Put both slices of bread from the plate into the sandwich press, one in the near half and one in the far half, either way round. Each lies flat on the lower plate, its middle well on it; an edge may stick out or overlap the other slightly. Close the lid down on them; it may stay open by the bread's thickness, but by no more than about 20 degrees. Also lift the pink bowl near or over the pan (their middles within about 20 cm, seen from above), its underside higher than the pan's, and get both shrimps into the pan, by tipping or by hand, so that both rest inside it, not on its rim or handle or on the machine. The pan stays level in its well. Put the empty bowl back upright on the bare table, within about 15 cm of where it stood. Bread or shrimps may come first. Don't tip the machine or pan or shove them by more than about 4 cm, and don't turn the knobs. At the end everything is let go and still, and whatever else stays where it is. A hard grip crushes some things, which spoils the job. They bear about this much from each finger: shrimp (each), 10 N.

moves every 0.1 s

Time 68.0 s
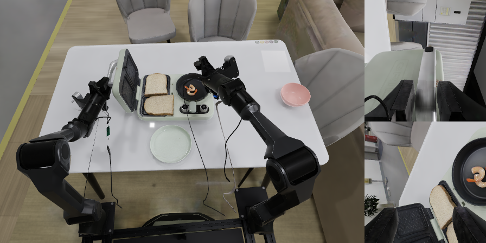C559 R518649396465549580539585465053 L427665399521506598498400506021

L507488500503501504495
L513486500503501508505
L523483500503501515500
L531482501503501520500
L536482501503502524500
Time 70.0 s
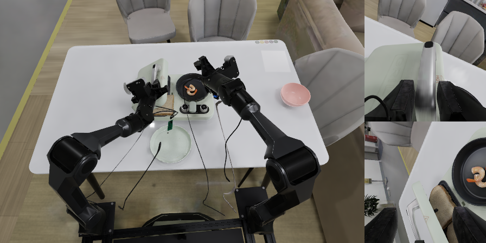C559 R518649396465549580539585465053 L474669399504530595592462508021

L537513499500509523500
L534512499500510521500
L532511499500511519500
L532511499500511518500
L529508499500512514500
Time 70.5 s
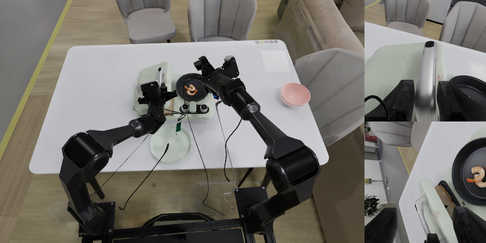C559 R518649396465549580539585465053 L479673399497532595597480509021

L528508500500512513500
L528508500500512513500
L528509500500512514500
L527508500500512513500
L527508499500512512500
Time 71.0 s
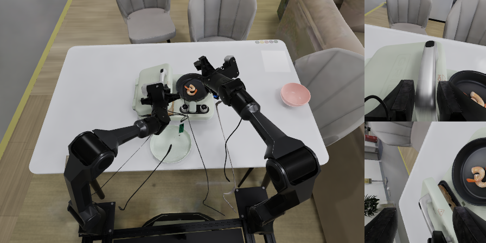C559 R518649396465549580539585465053 L481675399495532595599487510021

L528508499500513513500
L526507500500513511500
L525506500500513510500
L524505499500513509500
L524504499500513508500
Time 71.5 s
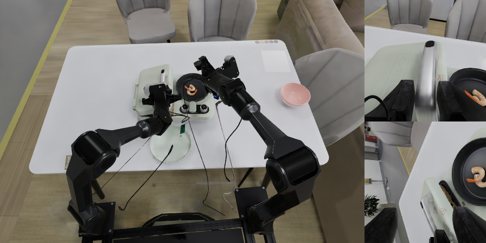C559 R518649396465549580539585465053 L481676399493532595599491510021

L524504499500513508500
L524504499500513508500
L523504499500512507500
L521503499500511506500
L519501499500510503500
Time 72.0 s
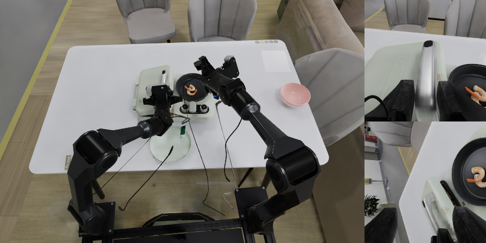C559 R518649396465549580539585465053 L482677399494532595600496507021

L518500499500509502500
L516499499500508501500
L516498499499507500500
L515498499499507500500
L515497499500507499500
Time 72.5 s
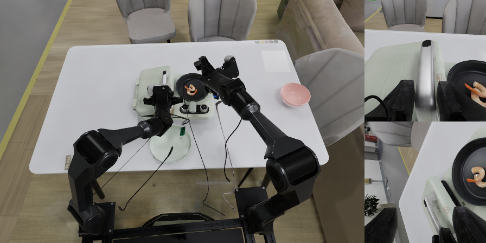C559 R518649396465549580539585465053 L483678399496532595600499505021

L514497499500506499500
L514496499500506498500
L513496499500505498500
L513496499500505498500
L513496499500505498500
L513496499500505498500
L513496499500505498500
L513495499500505497500
L513495499500505497500
L513495499500505497500
L513495499501505497500
L513495499501505497500
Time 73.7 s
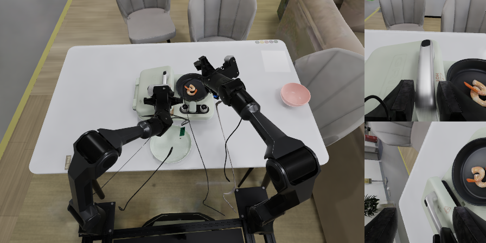C559 R518649396465549580539585465053 L483679399497533594600500503021

L513495499500504497500
L512495499500504497500
L513495499500504497500
L514494498501505497519
L516493498501505497519
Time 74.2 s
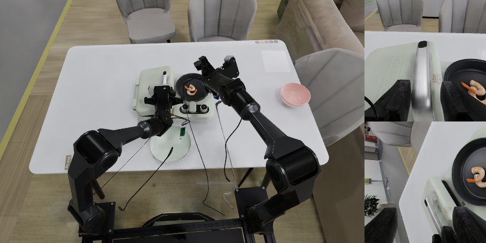C559 R518649396465549580539585465053 L484678399498532595600500502028

L513486491501505496511
L507480484501504494500
L504469474502505492500
L493467470502502492500
L484470472501500491500
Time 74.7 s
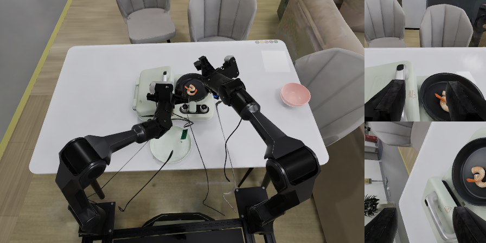C559 R518649396465549580539585465053 L492661391512523597599496489039

L483474475501499491500
L484491485499498494500
L487507494496497496500
L488518500495496498500
L489521501494496498500
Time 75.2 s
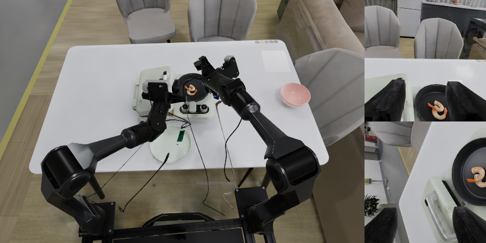C559 R518649396465549580539585465053 L491651386516518597599491486039

L489522501494496498500
L489521502494496498500
L490517502495496498500
L492512502497496498500
L495508502498498499500
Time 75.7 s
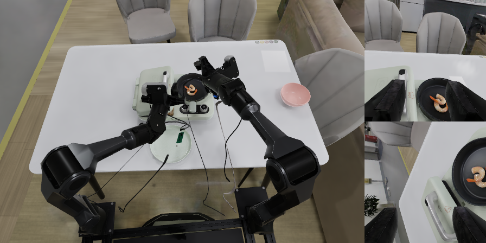C559 R518649396465549580539585465053 L489655385514522597599489488039

L496505502
L497503502
L499502501
hold
hold
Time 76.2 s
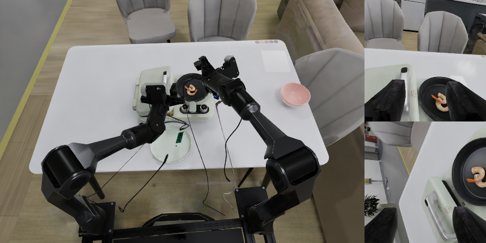C559 R518649396465549580539585465053 L488656386513522597599488489039

hold
hold
hold
hold
hold
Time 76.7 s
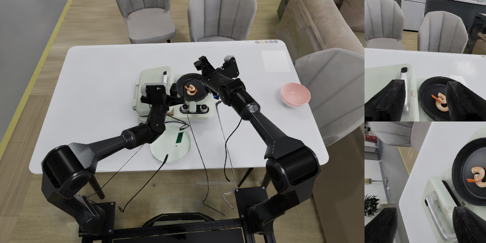C559 R518649396465549580539585465053 L488656386513522597599488489039

hold
hold
hold
hold
hold
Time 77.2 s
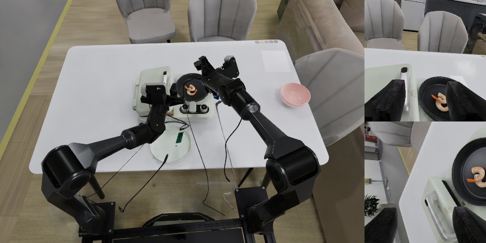C559 R518649396465549580539585465053 L488656386513522597599488489039

done
